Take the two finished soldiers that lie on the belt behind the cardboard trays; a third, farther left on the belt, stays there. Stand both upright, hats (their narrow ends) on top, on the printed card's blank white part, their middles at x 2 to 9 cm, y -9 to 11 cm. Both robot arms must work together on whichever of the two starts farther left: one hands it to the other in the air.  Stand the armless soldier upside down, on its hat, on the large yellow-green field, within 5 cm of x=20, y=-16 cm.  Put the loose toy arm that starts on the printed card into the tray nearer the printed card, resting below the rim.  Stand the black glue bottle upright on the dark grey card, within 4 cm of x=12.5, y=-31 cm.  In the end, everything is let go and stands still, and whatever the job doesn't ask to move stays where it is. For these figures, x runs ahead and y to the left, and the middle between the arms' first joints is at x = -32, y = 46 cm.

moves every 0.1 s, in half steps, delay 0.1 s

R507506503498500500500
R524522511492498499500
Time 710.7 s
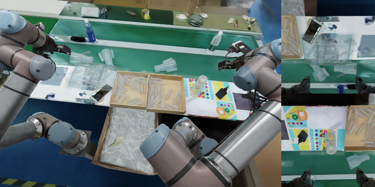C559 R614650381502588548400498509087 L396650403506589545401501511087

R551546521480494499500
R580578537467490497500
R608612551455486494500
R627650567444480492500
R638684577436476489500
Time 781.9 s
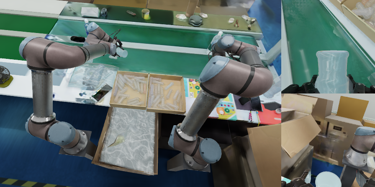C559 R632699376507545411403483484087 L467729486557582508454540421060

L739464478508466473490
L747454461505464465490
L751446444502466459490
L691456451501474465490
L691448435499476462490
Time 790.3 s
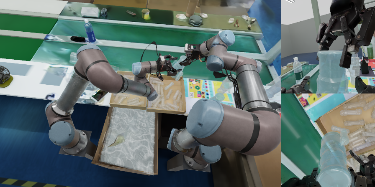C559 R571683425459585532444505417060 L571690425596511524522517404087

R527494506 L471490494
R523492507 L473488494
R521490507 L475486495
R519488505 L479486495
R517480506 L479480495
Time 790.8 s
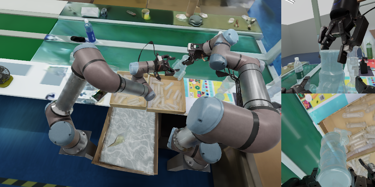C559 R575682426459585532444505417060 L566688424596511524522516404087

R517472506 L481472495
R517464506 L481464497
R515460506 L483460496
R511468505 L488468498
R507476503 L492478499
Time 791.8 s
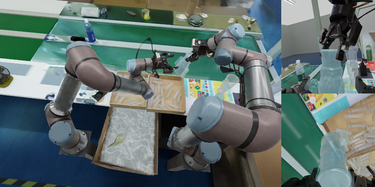C559 R578676427459585532444505417060 L563681423596511524522517404087

hold
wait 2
R514508482498508498490
R549526434492528497490
R591554372485554494490
R623586311479580493490
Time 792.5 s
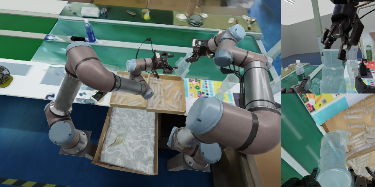C559 R580677425461586533441505419060 L563682423596511524522517404087

R604578336483568494490
R603600314481578493490
R587610318483578494490
R570602341485570494490
R548578384489552495490
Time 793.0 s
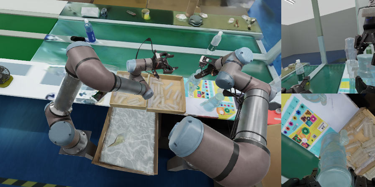C559 R596690399477590537415501447060 L563682423596512524522517404087

R530552427492532497490
R517530461496518499490
R509514480498508500490
R505508491
R503504495
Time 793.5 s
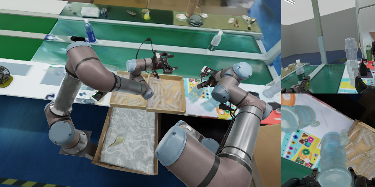C559 R601697387485592537407500462060 L563682423596512524522517404087

hold
hold
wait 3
R500508498498502500490
R503516493498506498490
R505526489498508498490
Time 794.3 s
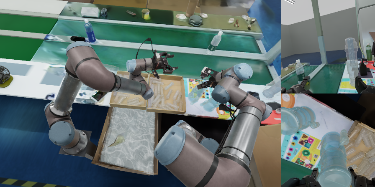C559 R601698387485592537407500463060 L563682423596512524522517404087

R508532487498510498490
R508536485498510498490
R510538484498512498490
R510540486498512498490
R508540487498512498490
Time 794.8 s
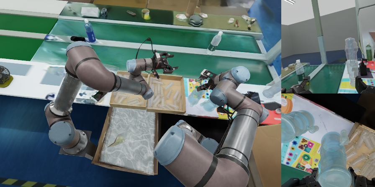C559 R602703385487592536405500467060 L563682423596512524522517404087

R509540489498512498490
R507540489498512498490
R505542491498512498490
R505542493498510498490
R503538495498508500490
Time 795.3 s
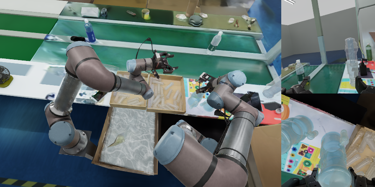C559 R603709383490593536404500473060 L563682423596512524522517404087

R502534498
R502526498
R500522500
R500516500
R502512500
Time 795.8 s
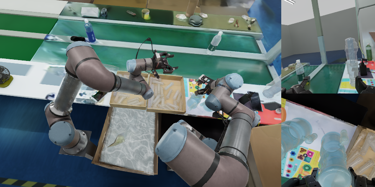C559 R603713383491593535403500476060 L563682423596512524522517404087

R500508500500500498527
R500506500500500498527
R500504500500500498527
R500504500500500500527
R500502500500500500527
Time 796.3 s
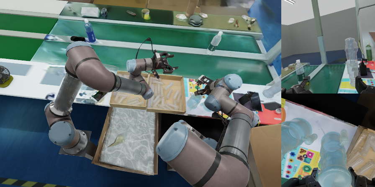C559 R603715383491593535403500476068 L563682423596512524522517404087

R500502500500500500512
R502490498
R501480494
R503468493
R503460493
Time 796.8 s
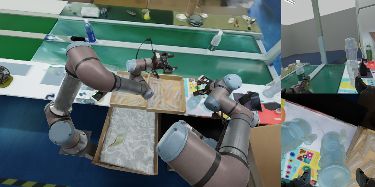C559 R603714382491593535403500476087 L563682423596512524522517404087

R503456493
R503454493
R503454493
R503454493
R501454494
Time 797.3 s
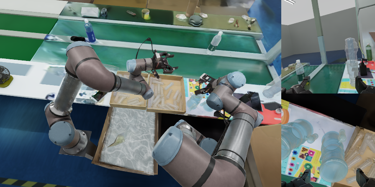C559 R603708381491593535403500476087 L563682423596512524522517404087

R501454496
R501454496
R501452496
R501452496
R501452496
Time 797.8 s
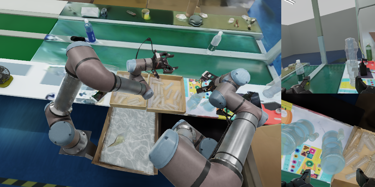C559 R604702381491593535403500476087 L563682423596512524522517404087

R501464496
R502474498
R502484498
R500490500
R500494500
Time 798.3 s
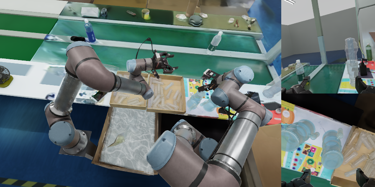C559 R604697380491593535403500476087 L563682423596512524522517404087

R500494500
hold
hold
hold
hold
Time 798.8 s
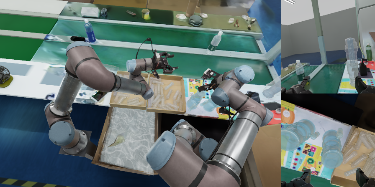C559 R604696380491593535403500476087 L563682423596512524522517404087

hold
hold
hold
hold
hold
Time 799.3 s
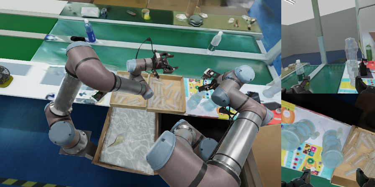C559 R604696380491593535403500476087 L563682423596512524522517404087

hold
hold
hold
hold
hold
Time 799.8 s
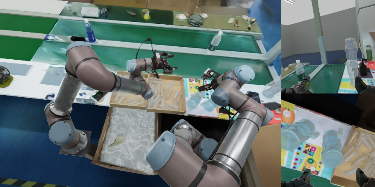C559 R604696380491593535403500476087 L563682423596512524522517404087

hold
hold
hold
hold
hold
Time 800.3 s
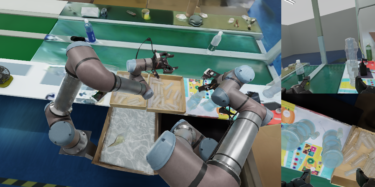C559 R604696380491593535403500476087 L563682423596512524522517404087

done
